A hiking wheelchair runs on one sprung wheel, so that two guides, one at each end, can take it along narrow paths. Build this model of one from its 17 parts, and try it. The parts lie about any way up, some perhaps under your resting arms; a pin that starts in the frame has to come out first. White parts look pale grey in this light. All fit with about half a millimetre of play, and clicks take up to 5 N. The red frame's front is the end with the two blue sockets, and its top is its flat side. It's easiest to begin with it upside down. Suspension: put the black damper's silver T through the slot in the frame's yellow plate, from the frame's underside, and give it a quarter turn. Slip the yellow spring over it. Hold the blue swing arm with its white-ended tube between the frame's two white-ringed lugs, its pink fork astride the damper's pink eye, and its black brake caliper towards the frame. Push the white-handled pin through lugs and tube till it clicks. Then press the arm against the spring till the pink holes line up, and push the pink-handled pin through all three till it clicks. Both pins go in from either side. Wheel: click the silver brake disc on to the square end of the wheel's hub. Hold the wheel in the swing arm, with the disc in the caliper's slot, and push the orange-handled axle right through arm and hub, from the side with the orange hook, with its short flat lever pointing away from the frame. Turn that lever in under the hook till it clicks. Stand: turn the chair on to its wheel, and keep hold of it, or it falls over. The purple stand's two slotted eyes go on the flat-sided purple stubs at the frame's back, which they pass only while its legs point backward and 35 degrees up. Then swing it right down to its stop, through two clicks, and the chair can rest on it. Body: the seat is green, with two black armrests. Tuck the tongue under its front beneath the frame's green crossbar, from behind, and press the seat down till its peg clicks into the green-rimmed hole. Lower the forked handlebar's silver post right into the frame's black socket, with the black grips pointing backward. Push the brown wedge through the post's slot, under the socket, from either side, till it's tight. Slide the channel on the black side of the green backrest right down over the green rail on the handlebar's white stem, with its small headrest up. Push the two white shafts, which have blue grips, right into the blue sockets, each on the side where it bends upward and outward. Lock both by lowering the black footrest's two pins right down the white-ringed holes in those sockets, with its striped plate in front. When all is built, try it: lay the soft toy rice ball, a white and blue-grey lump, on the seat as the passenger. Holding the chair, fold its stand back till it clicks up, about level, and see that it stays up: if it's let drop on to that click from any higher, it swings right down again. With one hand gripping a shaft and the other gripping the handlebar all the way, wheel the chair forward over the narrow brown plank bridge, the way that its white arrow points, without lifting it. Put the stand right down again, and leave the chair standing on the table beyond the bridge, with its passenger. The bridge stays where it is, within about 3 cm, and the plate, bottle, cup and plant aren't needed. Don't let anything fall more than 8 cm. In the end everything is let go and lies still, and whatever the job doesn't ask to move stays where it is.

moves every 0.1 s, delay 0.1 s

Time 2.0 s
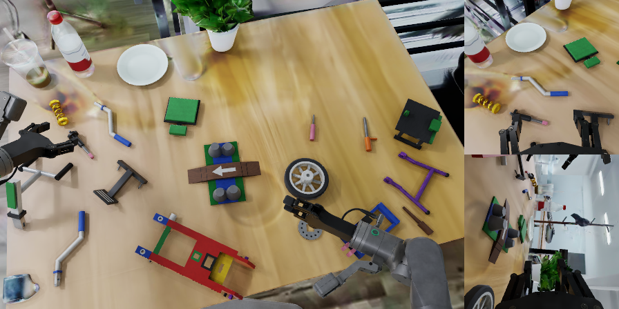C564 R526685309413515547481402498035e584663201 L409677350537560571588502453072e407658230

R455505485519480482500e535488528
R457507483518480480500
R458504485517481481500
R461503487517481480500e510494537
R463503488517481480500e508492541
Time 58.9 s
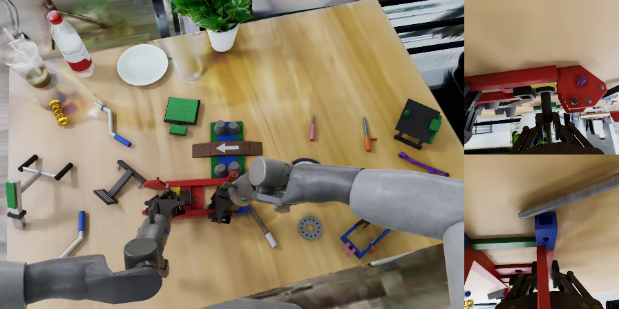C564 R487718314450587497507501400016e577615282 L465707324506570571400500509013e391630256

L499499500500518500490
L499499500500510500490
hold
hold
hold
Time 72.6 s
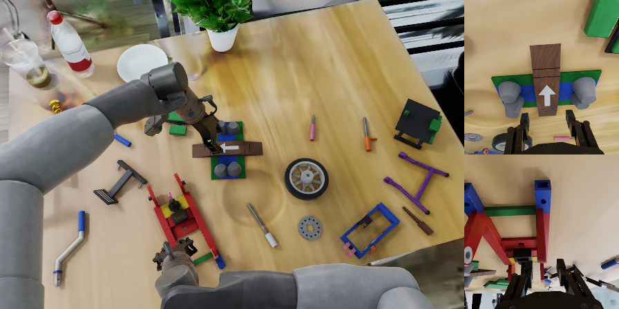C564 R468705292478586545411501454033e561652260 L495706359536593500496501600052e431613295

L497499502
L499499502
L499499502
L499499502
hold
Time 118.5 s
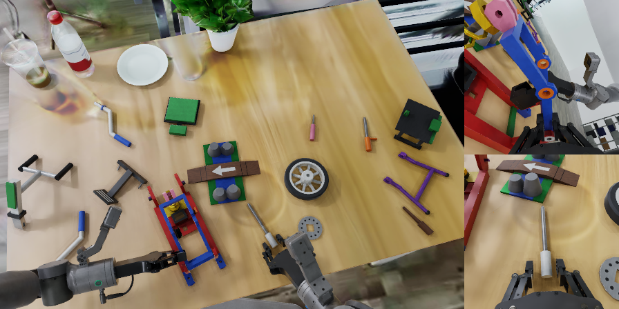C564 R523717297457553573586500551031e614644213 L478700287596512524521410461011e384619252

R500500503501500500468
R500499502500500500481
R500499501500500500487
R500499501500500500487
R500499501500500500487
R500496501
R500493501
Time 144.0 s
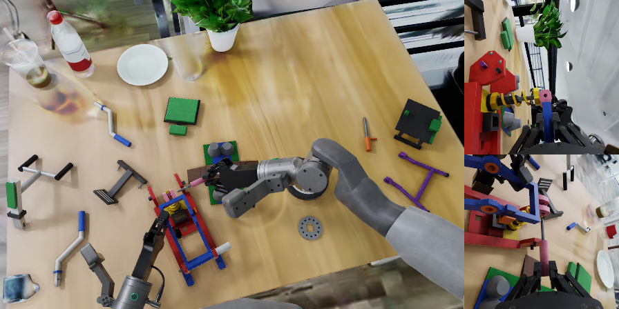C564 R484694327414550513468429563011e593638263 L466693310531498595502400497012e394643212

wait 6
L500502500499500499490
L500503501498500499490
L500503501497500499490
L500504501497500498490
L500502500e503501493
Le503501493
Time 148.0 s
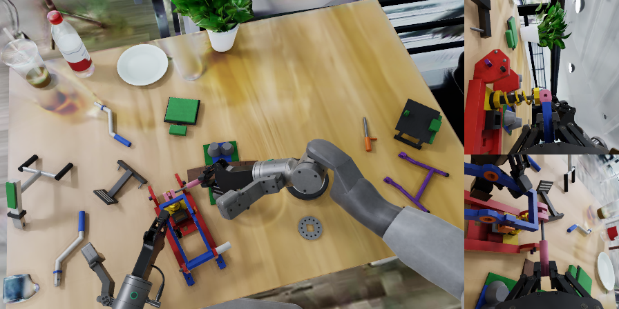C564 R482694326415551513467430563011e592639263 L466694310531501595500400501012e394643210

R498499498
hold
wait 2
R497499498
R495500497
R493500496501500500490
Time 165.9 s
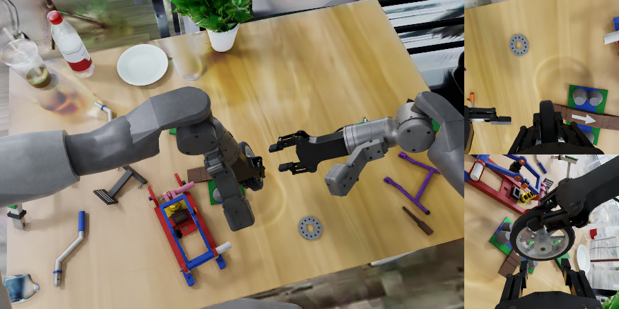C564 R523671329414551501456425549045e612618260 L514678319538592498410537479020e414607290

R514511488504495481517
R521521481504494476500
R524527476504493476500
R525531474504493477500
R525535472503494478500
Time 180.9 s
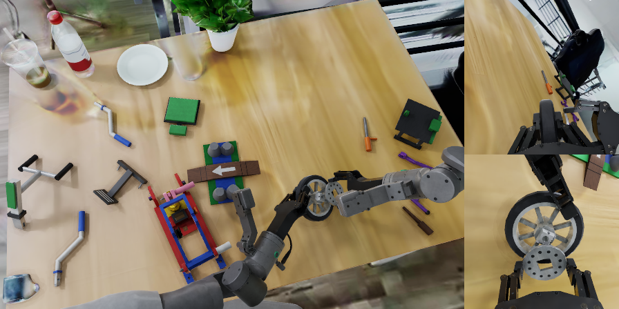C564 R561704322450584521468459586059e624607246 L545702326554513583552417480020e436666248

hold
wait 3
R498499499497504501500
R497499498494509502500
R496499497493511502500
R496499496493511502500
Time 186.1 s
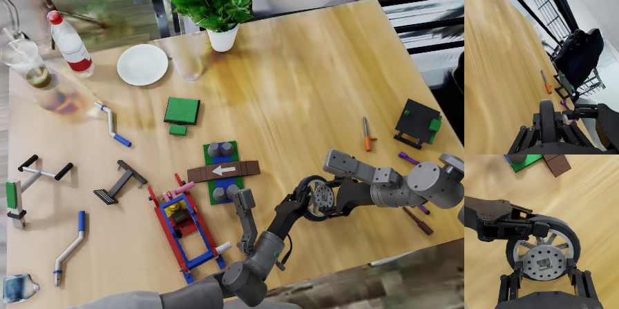C564 R554701319450584521535497594059e625611243 L545701326554513583551417479020e436666248

R498505500
R499504499
R500503499
R500502499 L501498499
R500502499 L501498500
R500502499 L501498500
R500502499 L501498500
R500502499 L501498500
R500502499 L501498500
L501498500
L501498500
L501498500
L501498500
L501498500
R501499498 L501498500
R502497498 L501498500
R502498498
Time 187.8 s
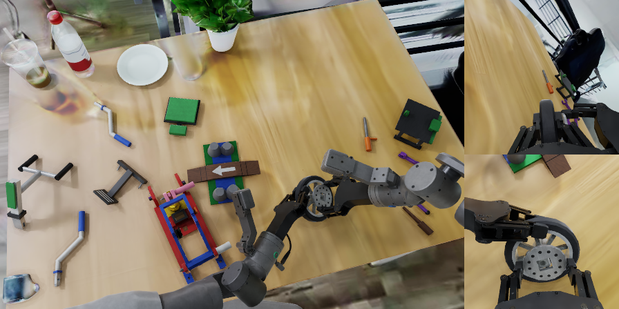C564 R553702319450584522535497594059e625611243 L545702326554513583552417480020e436666248

R501499498
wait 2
R501499498
R502498497
R501498498 L499502500
R501498499 L496506501
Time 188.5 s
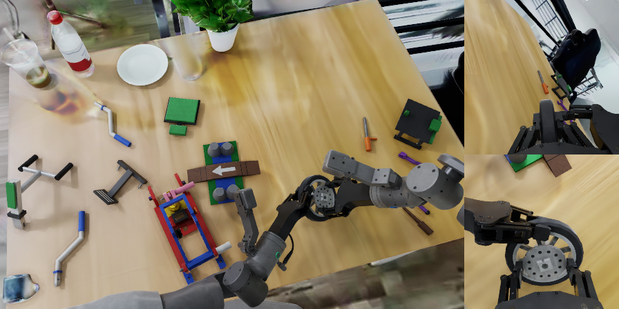C564 R554702319450584522535497594059e625611243 L546700326555512583550416478020e436666248

L496506501
L496506501
L497504501
L498502500
hold
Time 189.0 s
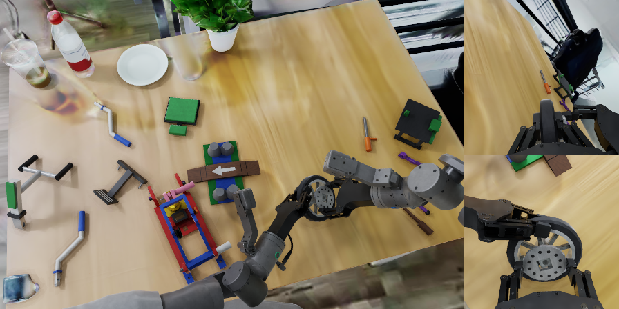C564 R554701318450584521535497594059e625611242 L545701326554513583551417479020e436666248

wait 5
R499499502
R499498503
R499498502
R499499502
hold
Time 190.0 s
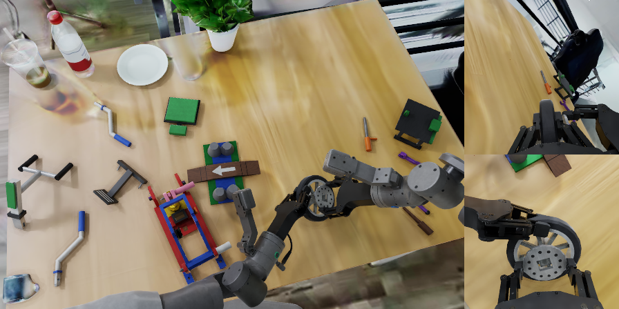C564 R554701318450584521535497594059e625610243 L545701326554513583551417479020e436666248

hold
R500500500
R500501499
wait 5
R499502500
R498503501
R498504501
R498504502
R499503501
R499502500
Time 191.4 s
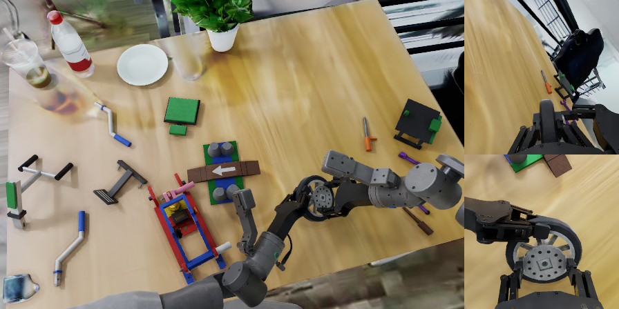C564 R553702319450584521535497594059e625611243 L545701326554513583552417480020e436666248

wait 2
R499502500
R499503501
R499503501
R499503501
R499503501
hold
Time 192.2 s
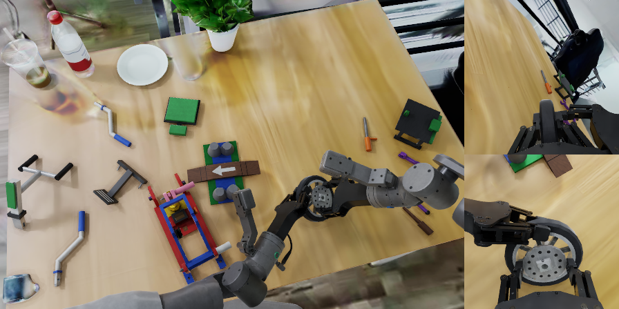C564 R553703319450584521535497594059e624612244 L545701326554513583552417480020e436666248

hold
hold
R500501500500500500514
R500501500500500500514
R500500500499500500510
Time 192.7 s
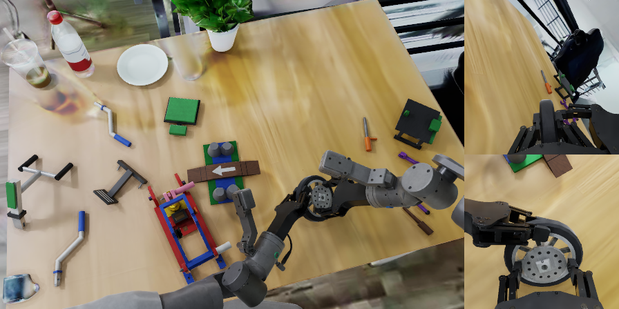C564 R553703319450584521535497594066e624612244 L545701326554513583551417479020e436666248

hold
hold
hold
hold
R503496499
R506492498
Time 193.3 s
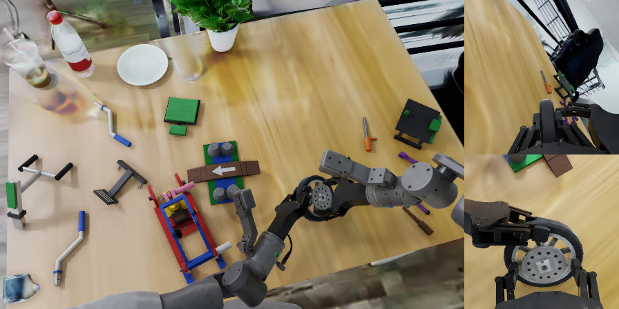C564 R553703319450584521535498594071e624612244 L545701326554513583551417479020e436666248

R511484496
R513478495
R513477497
R512479497
R507487499
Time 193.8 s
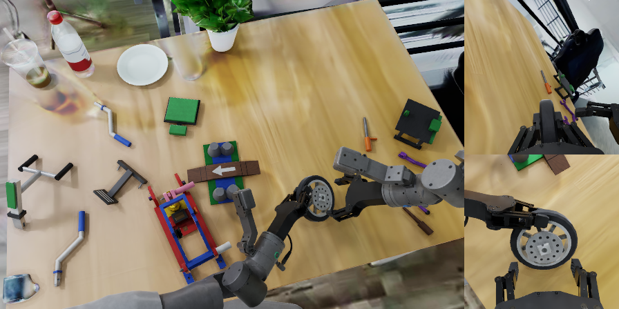C564 R558695317450584520535498594071e627608239 L545701326554513583551417480020e436666248

R502495501
hold
hold
R500496499506494500500 L499494498501503502490
R499493499511489501500 L498487496502506504490
R498490498515483503500 L494479493507515509490
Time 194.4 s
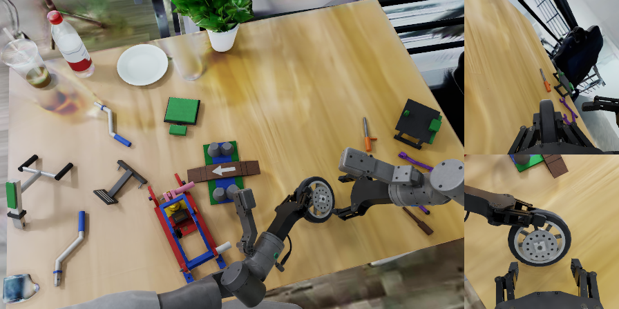C564 R559692317448582523529492595071e628606237 L545700325556514582553418478020e433665249

R495489497519478503500 L492475488511522513490
R493488496520477503500 L484470484513524515490
R490487496520478503500 L482464479513525515490
R488486497520478503500 L475460476513525515490e446457508
R486486497520477503500 L471457474513525515490e448453501
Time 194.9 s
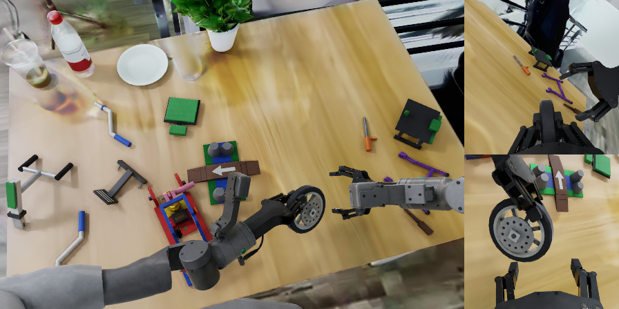C564 R554685316434570527490457590071e629605233 L539687315582517555553440440020e410650258

R483486499521477503500 L466457474512524515490
R480485499521477504500 L464457475512523514490
R478485499520477504500e495511508 L461460477513523515490
R478486499520478504500e494513510 L459463478513524515490
R476486499521478504500 L457468482513524515490
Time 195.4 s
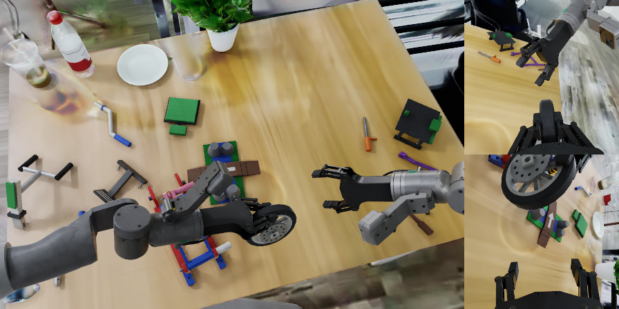C564 R544677315421558520460426554071e628608237 L521668300593533518529468410020e389625257

R476487499521477503500 L457473485514524516490
R475487499520477504500 L458480489513523516490
R476488499520477504500 L460484492513523515490
R477490499520477504500 L463491497513523515490
R477490500520477504500 L466496499513523515490
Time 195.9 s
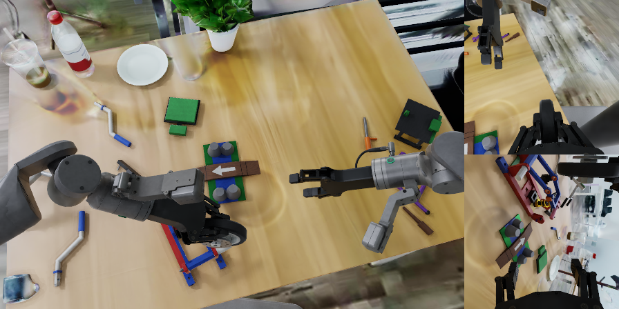C564 R532671314413549504451413500071e623614245 L499658291581557487488494401020e382609253

R479492500520477504500 L473502500512524515490e507504516
R480493500520477505500 L477505501512524514490e510506521
R483495500520477505500 L483509502512524513490
R485496500521477504500e484487526 L485514503512525515490
R490499500518480502500e486485522 L491517501511525515490
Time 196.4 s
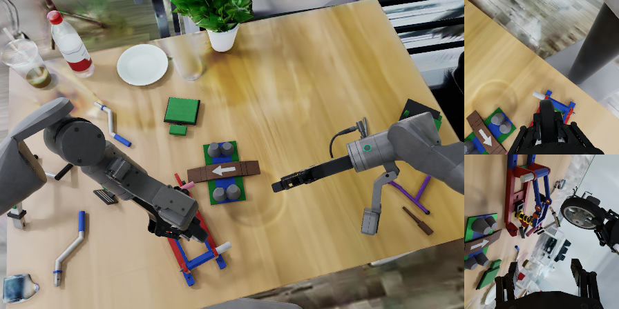C564 R522669314413546484468421447071e615618256 L484663291551582473445507417020e386609262

R494501500516482501500 L494517501511524514490
R496501500512487502500 L493517503511522514490
R498501500508491501500 L495517502509520513490
R500502500504495500500 L497518501507515510490
L498519500506512508490
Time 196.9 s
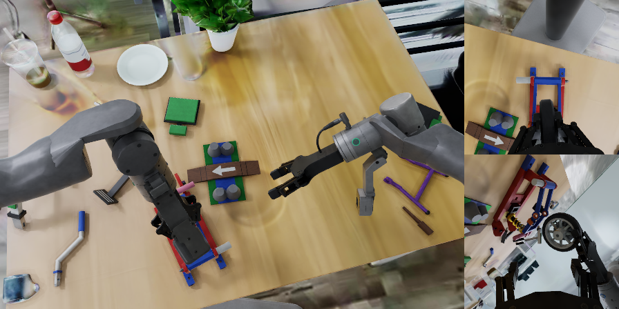C564 R520669314417550473485436425071e610614264 L481672292521595475417504445020e395599276

L499517499503506504490e510488510
L500514498e506487506
Re500493502 L498507500
Re500493502 L499502500
hold
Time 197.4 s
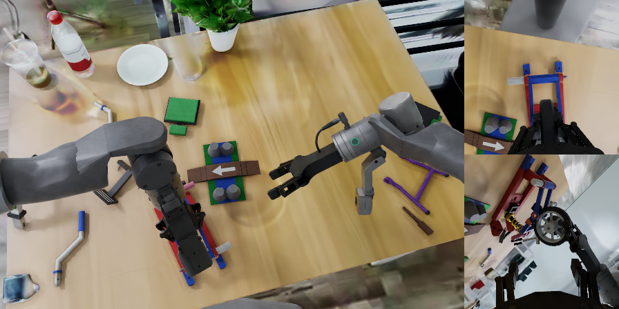C564 R519669313418549472487436424071e609613265 L481680292512597479411501454020e400595280

hold
hold
L500502501
L500505500
L500507500
L500508499e506487505
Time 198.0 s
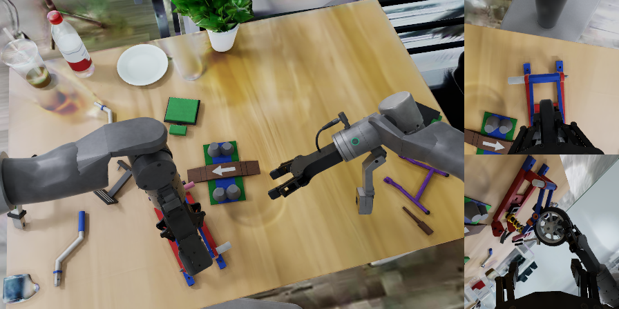C564 R520669314418550473487436424071e609612265 L481681292512597479411501453020e400595280

L500507499e507483505
L497505501
L499504500
L500504500
L500506500e506490504
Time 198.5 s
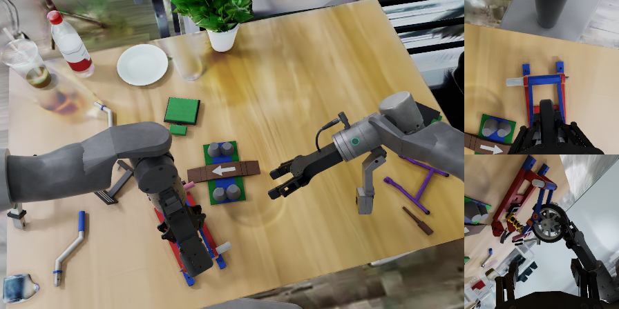C564 R520669314418550473487436424071e609612265 L481684292512597479411501453020e402591281

L500505499e507487504
L498502501
hold
hold
hold
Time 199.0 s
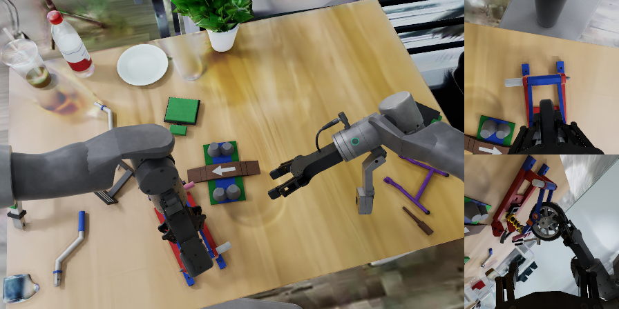C564 R520669314418550473487436424071e609612265 L481685292512597479411501454020e403588282

hold
L500499499
hold
hold
Le503495502
Le503495502
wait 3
L501500499
hold
hold
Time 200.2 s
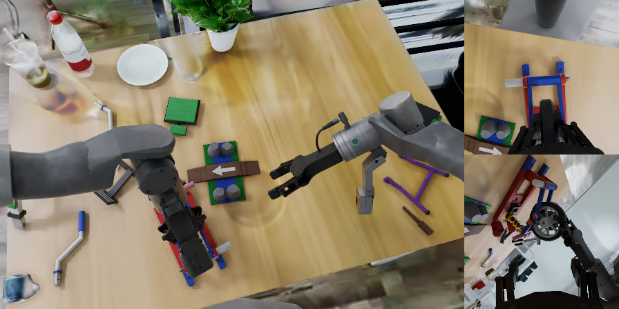C564 R520669314418550473487436424071e609612265 L481685292512597479411501454020e404587282

Le504495502
Le504495502
hold
hold
L500503500
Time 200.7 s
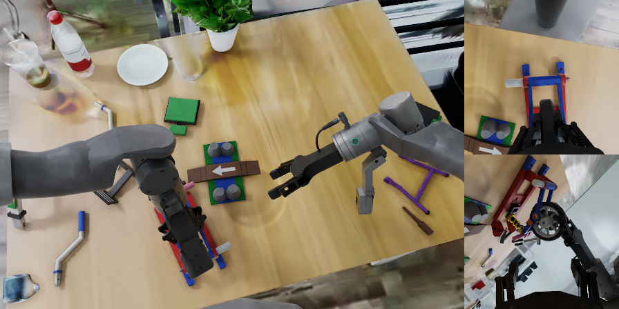C564 R520669314418550473487436424071e609612265 L481685292512597479412501453020e404585283

L500505500
L500506501
L499506501e505496504
L499506501e505496503
L499506501
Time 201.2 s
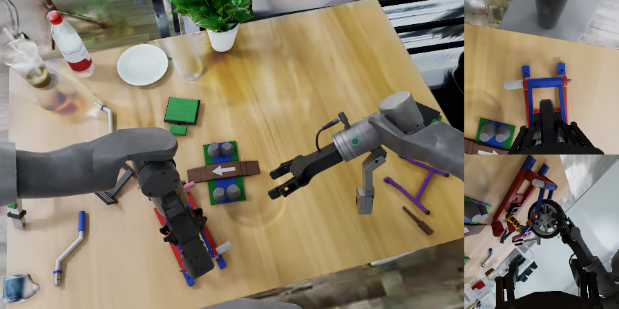C564 R520669314418550473487436424071e609612265 L481687292512597478411501454020e405585283

L499506501
L499506501
L499506501
L499507501
L499507501
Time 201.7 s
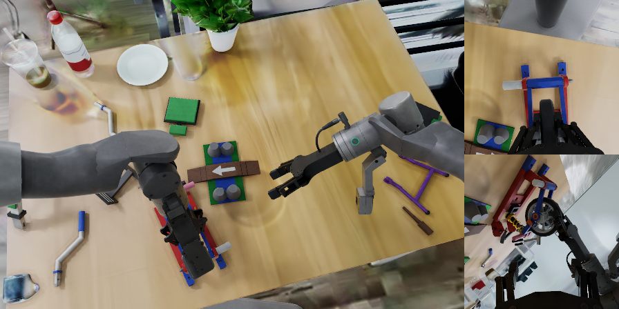C564 R520669314418550473487436424071e609612265 L481690292512597479411501453020e406586284

L499506500
L499504500
L500502500
hold
hold
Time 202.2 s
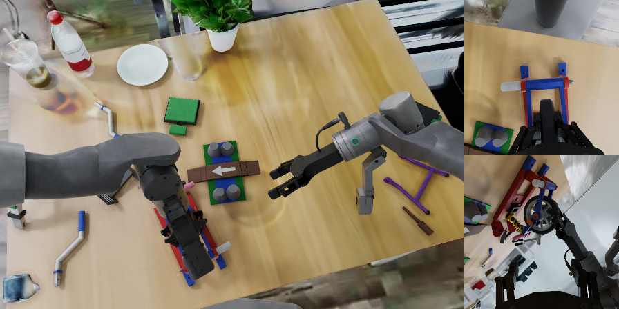C564 R520669314418550473487436424071e609612265 L481692292512597479411501454020e407586285

hold
hold
hold
hold
L499500501500499501490
L499500502
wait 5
L501500499
L501500498
hold
hold
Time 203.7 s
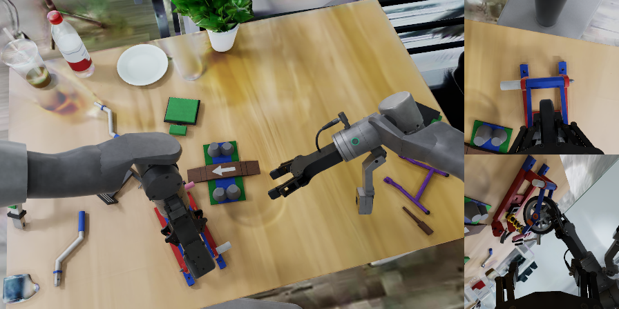C564 R520669314418550473487436424071e610612265 L481692292511597479412500453020e407586285

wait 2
R501500501496506497495
R501501501492511494495
R505502501488517491491
R507503502485523489491
R511505503485524490491
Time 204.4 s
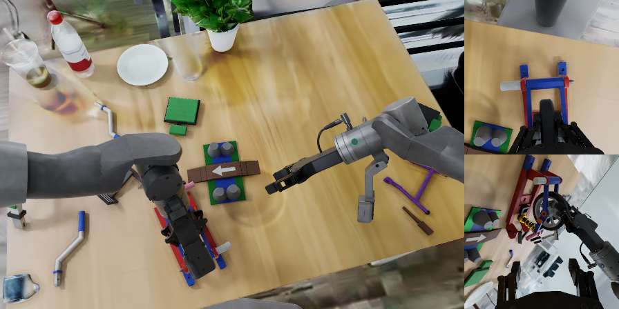C564 R520670315419556483464429440063e612612261 L481692292511597479412500453020e407586285

R513507503485524491491
R516509505484525492491e514492486
R519510506484526492491e514485488
R525514509485527492491
R524514509486527494491
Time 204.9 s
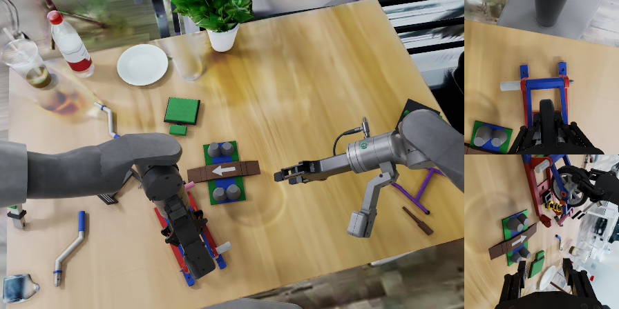C564 R528674319424564503436424487048e619612253 L481692292511597479412500453020e407586285

R526516510486527496491
R526516511487527497491
R528517512487528498492
R528518511487528500495
R530519512488529501500
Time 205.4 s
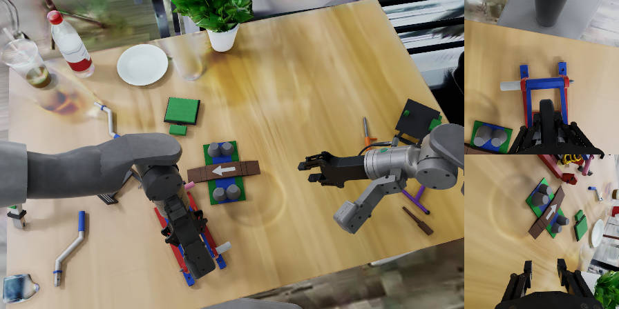C564 R539680325433571522438430535035e624609247 L481692292511597479412500453020e407586285

R530519512489529502500
R531520511489528503500
R531520512490528504500
R532519514491529505500e503512487
R532518515492530507500e502513487
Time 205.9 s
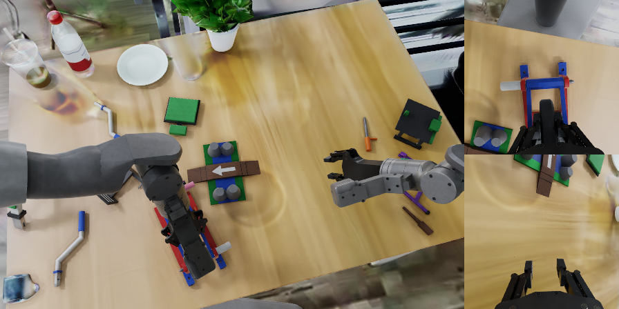C564 R557691334447574542478440577033e626611240 L481692292511597479412500453020e407586285

R531519513493530508500
R531519513494529508500
R530518513495529510500
R530517513495529510500
R528517512496529511500
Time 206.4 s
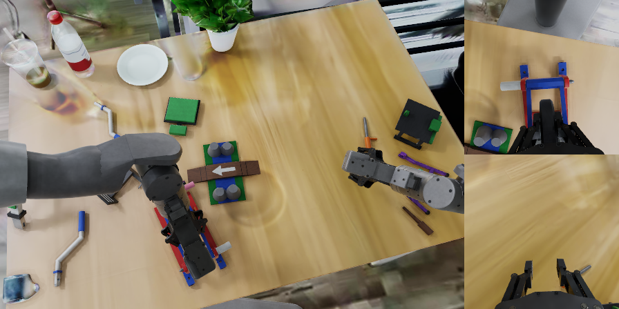C564 R572699341463571560533450580033e626617236 L481692292511597479412500453020e407586285

R524515512498529513500
R522516509498528513500
R521515509499527514500
R518513508501527515500e493524490
R517512507502527515500e491526489
